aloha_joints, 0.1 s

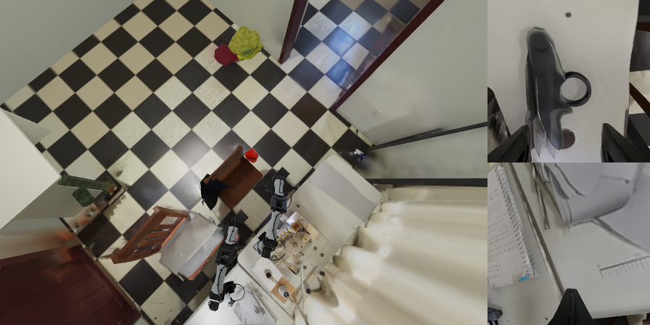R joints -59 119 99 -74 -35 -32, 279 -510 117, 45 35 -82, -34 -78 -52, 0. L joints -59 131 109 -67 2 36, 229 -156 52, -2 -5 -100, -100 8 2, 49. Camera 7 -146 1779, -16 16 -97, 71 70 0
[-1.022, 2.282, 1.902, -1.161, 0.041, 0.633, 0.50, -1.032, 2.085, 1.719, -1.285, -0.606, -0.565, 0.00]

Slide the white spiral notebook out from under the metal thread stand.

[-1.022, 2.282, 1.902, -1.161, 0.039, 0.634, 0.50, -1.032, 2.085, 1.720, -1.285, -0.606, -0.565, 0.00]
